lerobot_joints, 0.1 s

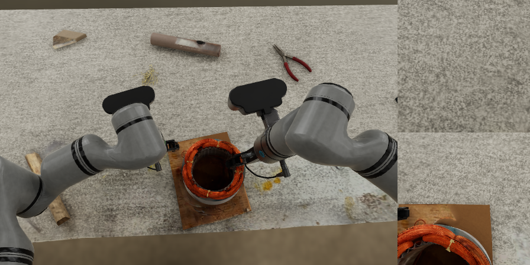R joints 74 73 -114 -85 -92 -98 223, 363 -104 90, 11 13 -99, 31 -95 -10, 66. L joints -73 -92 115 81 120 103 -262, 397 106 17, 20 5 -98, 28 -96 1, 66. Camera 173 -8 758, 35 2 -94, 5 -100 0
{"right_j1.pos": 74.2, "right_j2.pos": 73.2, "right_j3.pos": -114.1, "right_j4.pos": -85.1, "right_j5.pos": -92.5, "right_j6.pos": -98.4, "right_j7.pos": 222.7, "right_grip.pos": 100, "left_j1.pos": -72.6, "left_j2.pos": -92.2, "left_j3.pos": 114.8, "left_j4.pos": 80.7, "left_j5.pos": 120.2, "left_j6.pos": 102.7, "left_j7.pos": -262.3, "left_grip.pos": 100}

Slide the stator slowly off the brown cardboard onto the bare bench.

{"right_j1.pos": 73.5, "right_j2.pos": 71.1, "right_j3.pos": -114.7, "right_j4.pos": -84.3, "right_j5.pos": -93.1, "right_j6.pos": -99.5, "right_j7.pos": 220.7, "right_grip.pos": 100, "left_j1.pos": -72.3, "left_j2.pos": -92.4, "left_j3.pos": 115.0, "left_j4.pos": 80.6, "left_j5.pos": 120.4, "left_j6.pos": 102.3, "left_j7.pos": -262.3, "left_grip.pos": 100}
